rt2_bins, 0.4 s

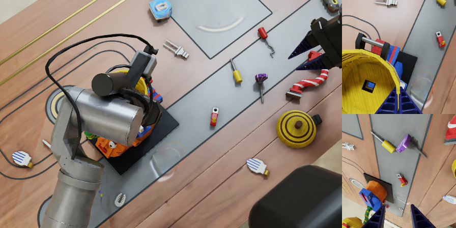R 347 -372 166, 35 52 -77, -89 -6 -45, 33. L 470 -7 241, 22 -46 -86, -90 -43 0, 4. Camera 142 183 1201, 26 -21 -94, -63 -78 0

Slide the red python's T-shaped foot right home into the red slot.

0 114 95 97 128 161 118 175 128 128 128 128 128 128 255
